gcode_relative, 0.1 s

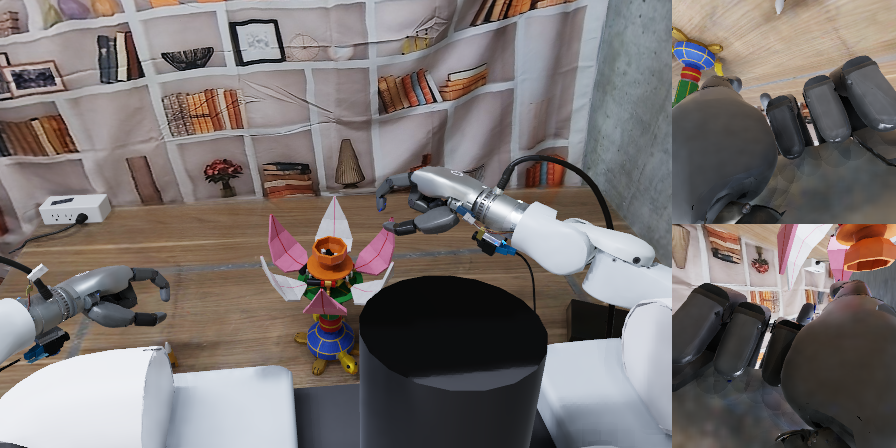R 510 -79 294, 20 71 -68, -90 -14 -41, 23, tips -31 -155 226, -28 -184 226, -7 -148 128, 12 -151 122, 32 -151 116. L 474 292 162, 9 -61 -78, 100 5 8, 27, tips -41 150 230, -41 186 231, -12 147 136, 10 150 133, 29 151 125. Camera -204 71 813, 80 -8 -59, -10 -99 0

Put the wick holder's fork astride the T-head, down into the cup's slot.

T1 G91 G1 X0.0 Y0.0 Z0.0 A0.0 B0.0 C0.0 S24.0
T2 G91 G1 X1.5 Y4.6 Z-4.1 A-0.9 B-0.4 C1.6 S28.7
